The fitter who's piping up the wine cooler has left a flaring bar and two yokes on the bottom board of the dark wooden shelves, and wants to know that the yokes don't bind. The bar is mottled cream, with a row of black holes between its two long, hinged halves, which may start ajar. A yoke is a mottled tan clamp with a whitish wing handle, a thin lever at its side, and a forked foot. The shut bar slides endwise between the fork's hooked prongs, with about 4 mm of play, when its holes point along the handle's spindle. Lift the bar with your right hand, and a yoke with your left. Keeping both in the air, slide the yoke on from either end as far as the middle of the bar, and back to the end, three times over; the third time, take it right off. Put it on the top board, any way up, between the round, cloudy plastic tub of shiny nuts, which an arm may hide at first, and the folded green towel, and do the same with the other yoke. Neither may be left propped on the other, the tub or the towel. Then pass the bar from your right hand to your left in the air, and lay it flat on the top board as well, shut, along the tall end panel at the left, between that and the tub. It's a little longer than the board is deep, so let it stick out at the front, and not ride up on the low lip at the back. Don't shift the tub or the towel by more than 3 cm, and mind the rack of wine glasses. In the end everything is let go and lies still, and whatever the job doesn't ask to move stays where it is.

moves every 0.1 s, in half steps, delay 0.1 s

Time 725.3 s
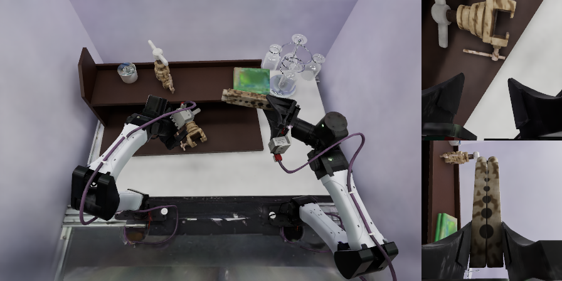C563 R545641358412495548507400503044 L469710366546582536554506416070

R497496490 L495570479479496515500
R496496492 L495564479481496513500
R498498493 L495562479481496513500
L495562476481498513500
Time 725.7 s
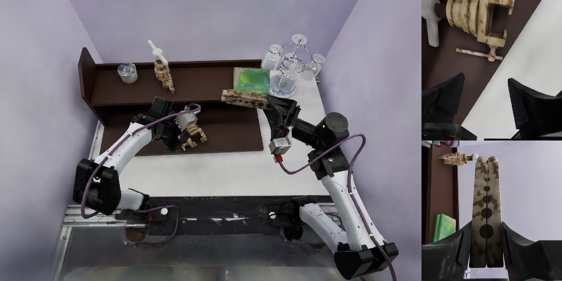C563 R545641358412495547507400502044 L471715365542585532555504417070

L495562476481498513500
L494560478482498514500
L491554479485498511500
L490548480486498509500
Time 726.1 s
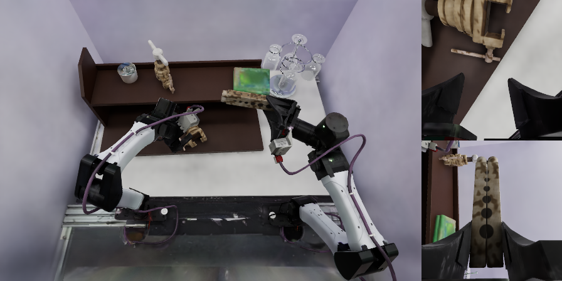C563 R545641357412495546507400502044 L472718365540586530555503417070

L487544481486498509500
L489540482486498509500
L489540482486498509500
R502496501 L489540482487498508500
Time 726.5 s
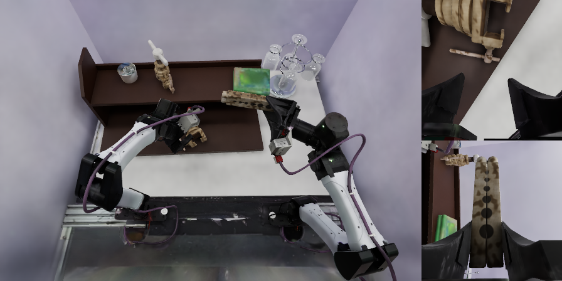C563 R545641357412496546507400503044 L472718364540587529555503417070

R502494501 L489536482489500509500
R500494500 L492524484492500507500
R500494500 L496510495
R500494500
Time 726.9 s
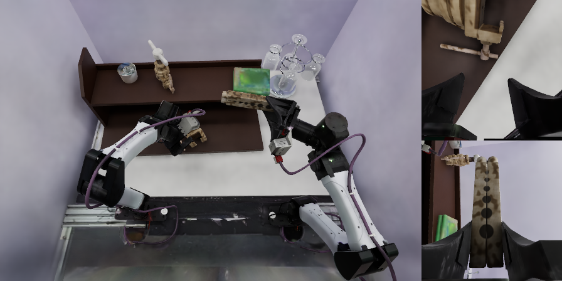C563 R545642357412496546507400503044 L470723362536590525556501417070

R502494501
hold
hold
hold
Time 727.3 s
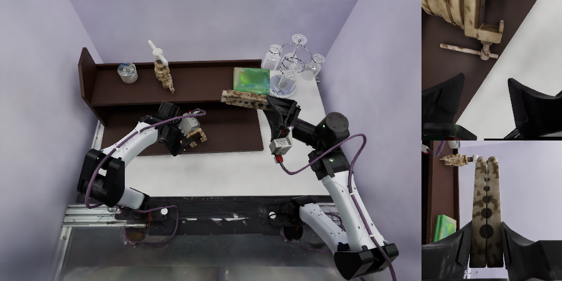C563 R545641357412495546507400502044 L470723362536590525556501417070

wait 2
L501522496491502509500
L504544495486504519500
L505560494480506527500
L507560498480506530500
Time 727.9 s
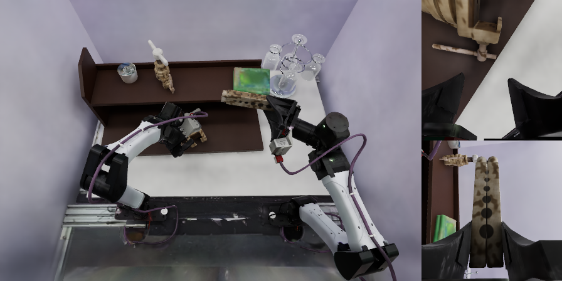C563 R545641357412495546507400502044 L471728361532593519554499416070

L517528507492502521500
L525502516501500513500
L537490507
L548488498
